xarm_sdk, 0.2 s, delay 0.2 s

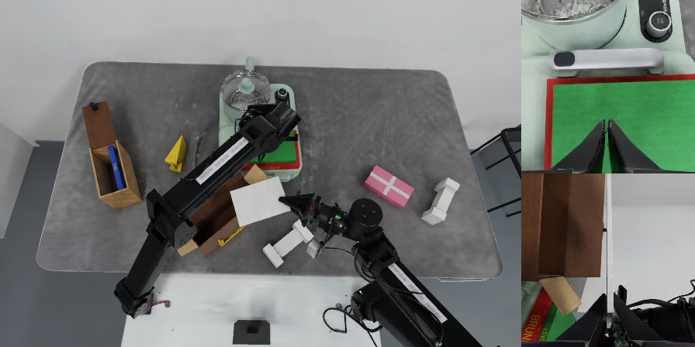R 228 -67 248, 40 90 -17, 9 15 98, 3. L 434 -17 176, 52 1 -85, 3 -100 0, 0. Camera 4 11 941, 39 -3 -92, 2 -100 4
right.set_servo_cartesian([228.5, -66.8, 247.9, 100.0, -1.2, 155.7])
right.set_gripper_position(30)
left.set_servo_cartesian([433.9, -17.3, 176.4, 179.9, -31.6, 1.8])
left.set_gripper_position(0)

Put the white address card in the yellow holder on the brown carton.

right.set_servo_cartesian([232.8, -64.3, 255.0, 99.1, -1.2, 154.7])
right.set_gripper_position(0)
left.set_servo_cartesian([433.9, -17.1, 176.2, 180.0, -31.7, 1.9])
